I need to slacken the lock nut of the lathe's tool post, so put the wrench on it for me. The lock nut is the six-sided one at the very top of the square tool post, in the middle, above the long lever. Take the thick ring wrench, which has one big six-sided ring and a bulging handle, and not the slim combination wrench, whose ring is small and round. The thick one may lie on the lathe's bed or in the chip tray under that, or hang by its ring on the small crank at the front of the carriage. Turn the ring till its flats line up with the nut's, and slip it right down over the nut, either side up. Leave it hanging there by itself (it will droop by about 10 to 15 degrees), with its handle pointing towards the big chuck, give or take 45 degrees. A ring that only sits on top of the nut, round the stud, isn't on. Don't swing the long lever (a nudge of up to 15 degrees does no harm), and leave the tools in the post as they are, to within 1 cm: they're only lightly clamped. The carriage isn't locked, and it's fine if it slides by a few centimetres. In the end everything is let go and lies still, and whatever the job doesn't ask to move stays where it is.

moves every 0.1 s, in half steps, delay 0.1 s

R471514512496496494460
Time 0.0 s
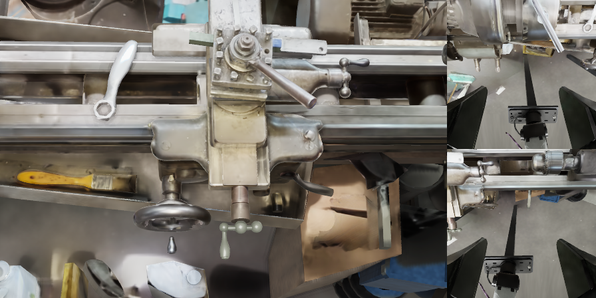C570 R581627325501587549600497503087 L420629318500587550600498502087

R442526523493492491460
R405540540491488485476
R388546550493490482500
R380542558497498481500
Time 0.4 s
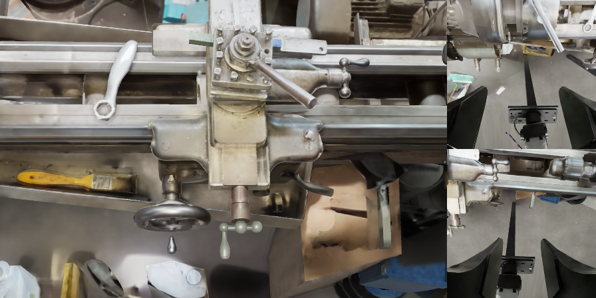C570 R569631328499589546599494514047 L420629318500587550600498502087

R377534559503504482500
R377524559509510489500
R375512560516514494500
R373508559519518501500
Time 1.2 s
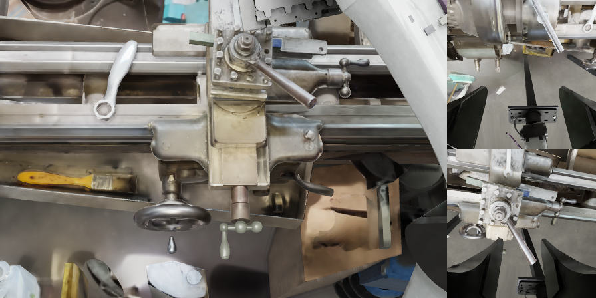C570 R522643343502588547598488519047 L420629318500587550600498502087

R371554550510534517500
R377570544507538518500
R383584540507540518500
R394598535506542516500
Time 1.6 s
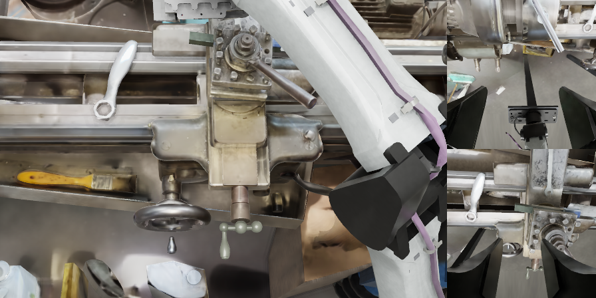C570 R500654349501588548600496506047 L420629318500587550600498502087

R399608533507544514500
R413618526509546510500
R422626519510546507500
R441618512512542503500
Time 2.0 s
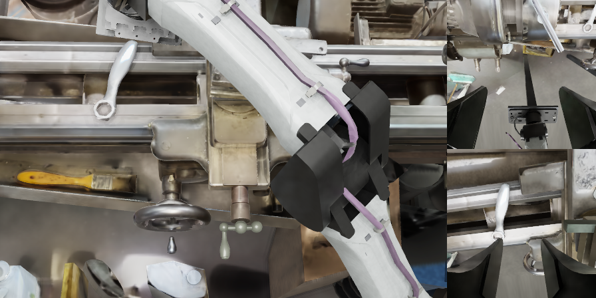C570 R485673352505588547599501489047 L420629318500587550600498502087

R456612507513540501500
R474592506512534498500
R486576503510528496500
R496550505509520495500
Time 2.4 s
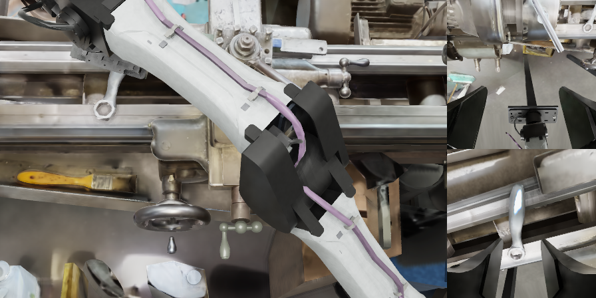C570 R477689352511587548596503473047 L420629318500587550600498502087

R505532504507512494500
R507522503505508493500
R510518502504506491500
R510514502503504493500
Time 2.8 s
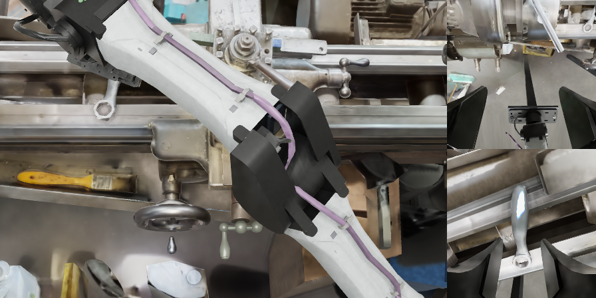C570 R476692352512586549595504468047 L420629318500587550600498502087

R508514501503504493500
R507514499503502493500
R505514498500502494500
R503512497
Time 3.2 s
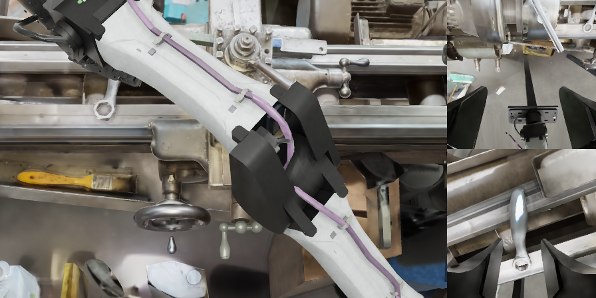C570 R477693353515585550594503467047 L420629318500587550600498502087

R503508497
hold
R502490501
R500490500
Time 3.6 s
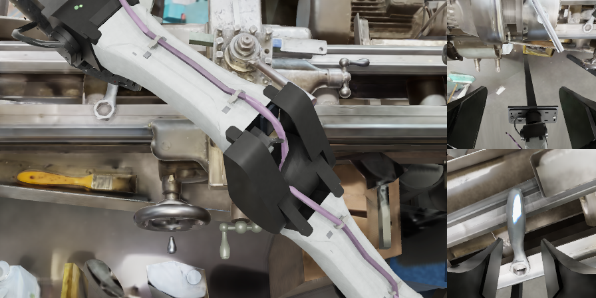C570 R477695353516585550594501467047 L420629318500587550600498502087

R500490500
R499490502
R499490502
R499490502
R499490502
R500492500
R500494500
R502496501
R503496499
